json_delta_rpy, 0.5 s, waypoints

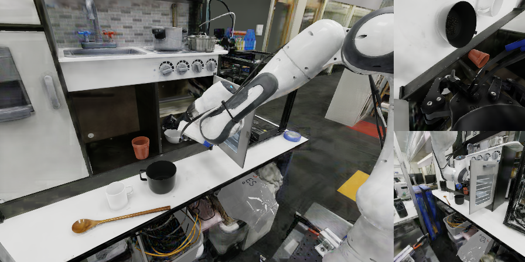R 694 149 117, 62 27 -74, 38 72 58, 87. Camera 100 539 540, 65 -59 -49, -66 -75 4

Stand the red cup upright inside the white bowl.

{"arm": {"position": {"x": 14.8, "y": 67.0, "z": -4.5}, "rotation": {"roll": -30.5, "pitch": -12.5, "yaw": 25.5}, "grip": 1.00}}
